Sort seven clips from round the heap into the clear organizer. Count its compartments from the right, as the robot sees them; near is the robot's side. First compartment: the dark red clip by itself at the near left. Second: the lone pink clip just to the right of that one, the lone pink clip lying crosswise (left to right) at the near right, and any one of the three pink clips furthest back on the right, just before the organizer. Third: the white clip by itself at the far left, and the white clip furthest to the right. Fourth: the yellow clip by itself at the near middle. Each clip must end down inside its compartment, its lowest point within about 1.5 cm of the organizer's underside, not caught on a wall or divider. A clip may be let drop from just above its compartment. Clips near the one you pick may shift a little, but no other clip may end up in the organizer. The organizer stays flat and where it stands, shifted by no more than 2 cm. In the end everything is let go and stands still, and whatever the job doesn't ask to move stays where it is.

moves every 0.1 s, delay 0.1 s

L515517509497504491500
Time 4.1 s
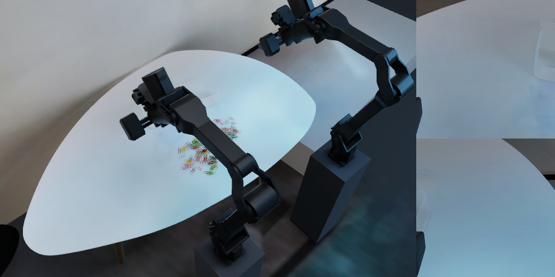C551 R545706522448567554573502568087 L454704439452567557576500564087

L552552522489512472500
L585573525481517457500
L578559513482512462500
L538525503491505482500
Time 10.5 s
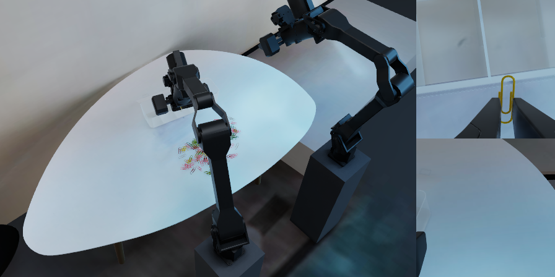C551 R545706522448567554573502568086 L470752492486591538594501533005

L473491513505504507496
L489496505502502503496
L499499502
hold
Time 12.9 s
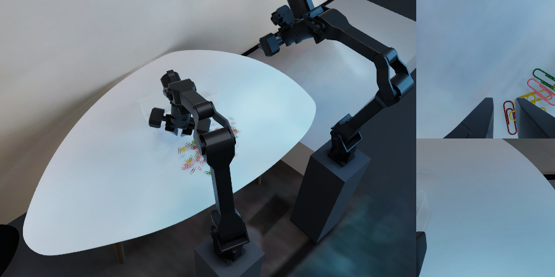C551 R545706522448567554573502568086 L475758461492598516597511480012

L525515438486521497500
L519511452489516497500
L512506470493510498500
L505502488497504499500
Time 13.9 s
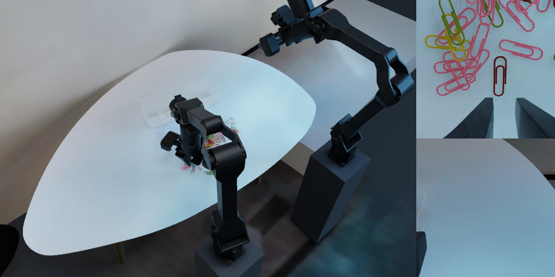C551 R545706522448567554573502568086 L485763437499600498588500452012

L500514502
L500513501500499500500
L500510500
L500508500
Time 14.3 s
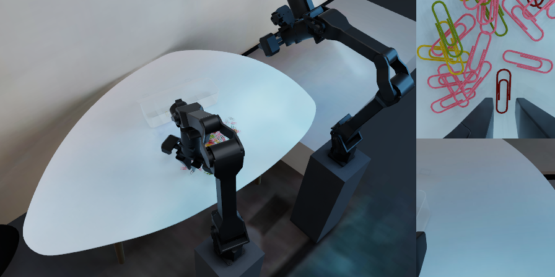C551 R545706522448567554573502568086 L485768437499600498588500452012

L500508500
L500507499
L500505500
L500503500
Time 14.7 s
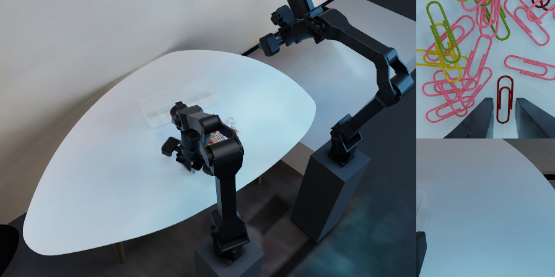C551 R545706522448567554573502568086 L485769437499600498588500452012

L500503499
L500503499500499500495
L500502499500500500495
L501502499499500499494
L501503499499500499495
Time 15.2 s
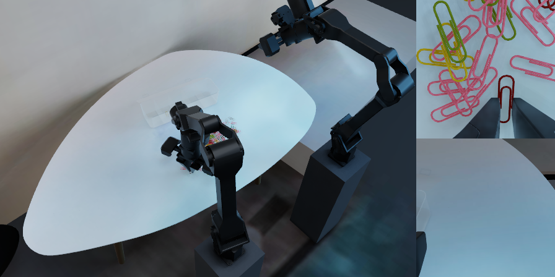C551 R545706522448567554573502568086 L484770437498600499588501453005

L501497499
L501492498
L501488499
L500486500
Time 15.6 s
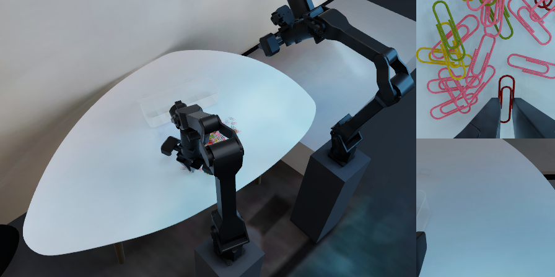C551 R545706522448567554573502568086 L484768437499600498588500453005

L500486501
L500486501
L500491500
L500497500
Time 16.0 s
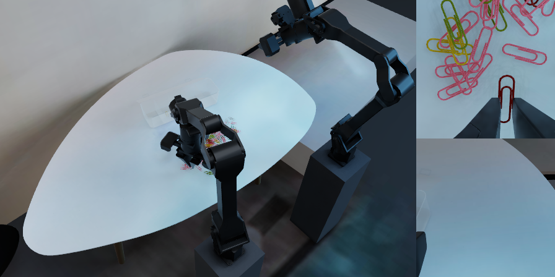C551 R545706522448567554573502568086 L485762437499600498588500453005

hold
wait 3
L499500505501500501496
L497497521504499502496
L495493543509498503496
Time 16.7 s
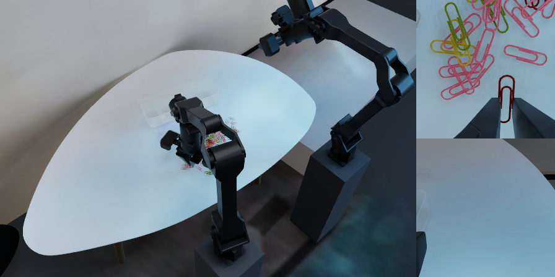C551 R545706522448567554573502568086 L484762439499600499588501453005

L496489563513497504496
L499486577516497504496
L503484587519496503496
L509482592521496502496
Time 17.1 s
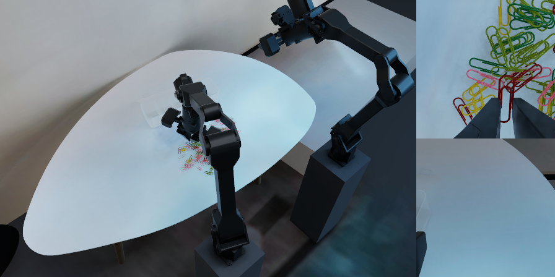C551 R545706522448567554573502568086 L483758470492598520590516458005

L515482590521496500496
L521482584520497499496
L524483574518498498496
L523485561516498498496
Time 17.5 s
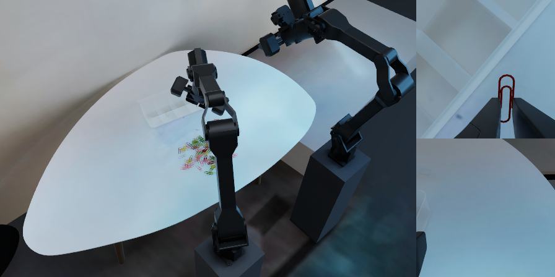C551 R545706522448567554573502568086 L490753500491590543591525467005

L520488545512499497496
L513493527508499498496
L504497510503499499496
L501500502
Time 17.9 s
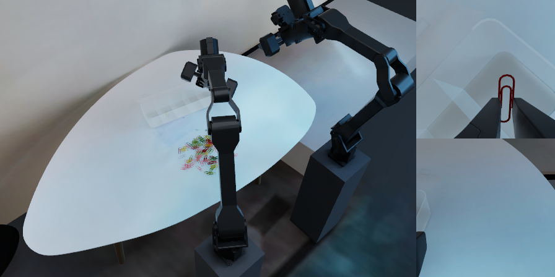C551 R545706522448567554573502568086 L497749516493583555592527472005

hold
hold
hold
L499499501500500500514
L500498501500500500509
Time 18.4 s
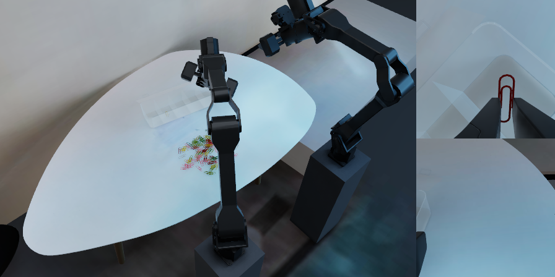C551 R545706522448567554573502568086 L497749516493583556592527473006

L501493500500500500508
L499487500500500500494
L500490500500500500506
L500496500
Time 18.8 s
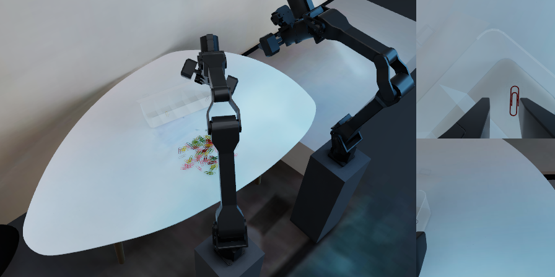C551 R545706522448567554573502568086 L497746516493583555592527473012

hold
hold
L498502497499501501500
L492506490496503503500
L484511479492505505500
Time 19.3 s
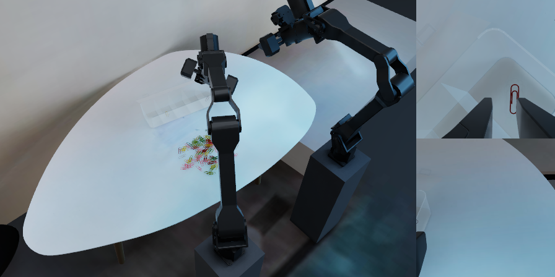C551 R545706522448567554573502568086 L496746515492584555592527472013

L477514467489508507500
L473518457486510508500
L471520449483513509500
L472520442481515507500
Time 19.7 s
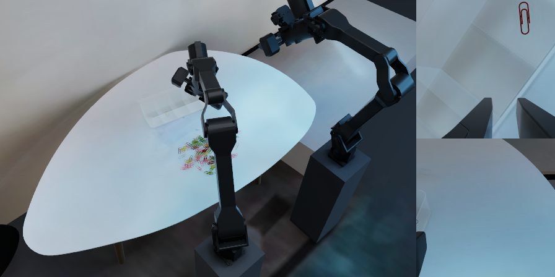C551 R545706522448567554573502568086 L486753498490592539584529453013

L474520436481516505500
L478518434481516504500
L484516435482517502500
L489514438483516500500
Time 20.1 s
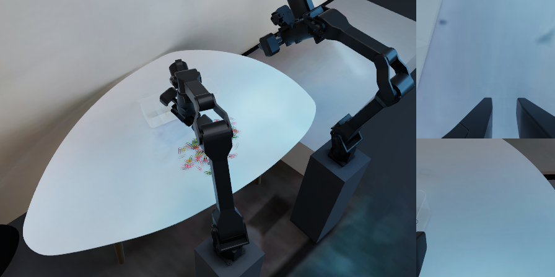C551 R545706522448567554573502568086 L477759472492598516569517429013

L492512444485514498500
L496508453488512497500
L498505465492510497500
L500503479495506498500
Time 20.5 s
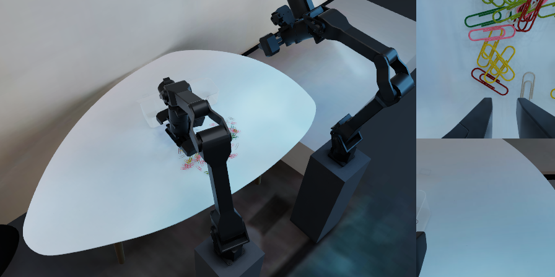C551 R545706522448567554573502568086 L475762454497600501557502418013

L500501492498502499500
L500499498
hold
hold
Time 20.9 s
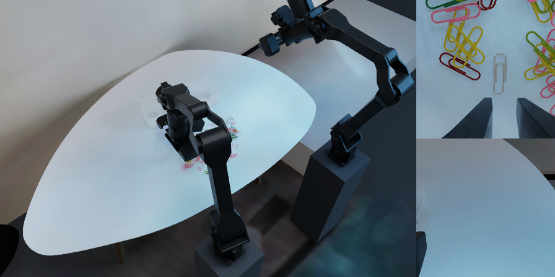C551 R545706522448567554573502568086 L475763451499600498554499416013

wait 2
L502505502
L504511503
L504514503
L503514502
L501512502
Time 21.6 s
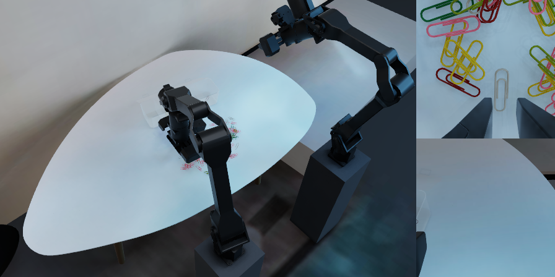C551 R545706522448567554573502568086 L476766452498600498554499416013

L501510500
L500507500
L500505500
L500503499500499500496
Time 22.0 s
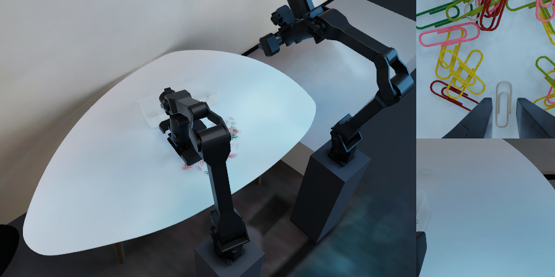C551 R545706522448567554573502568086 L476769452498600498554500416013

L500503499
L500503500
L501503499
L501503498499500499493
